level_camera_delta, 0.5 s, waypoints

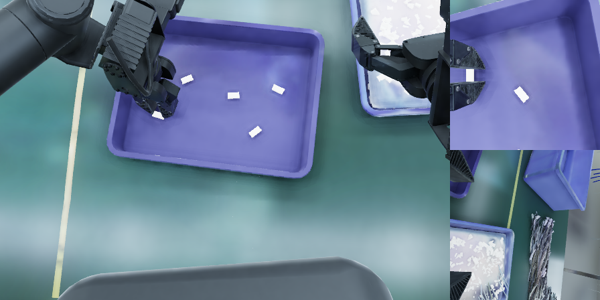R 203 638 338, -12 58 81, 99 -1 16, 108. L -157 835 275, -1 100 -5, 95 -1 -31, 19. Camera 853, -5 97 23, 100 5 0

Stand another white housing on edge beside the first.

L499485498501500500481
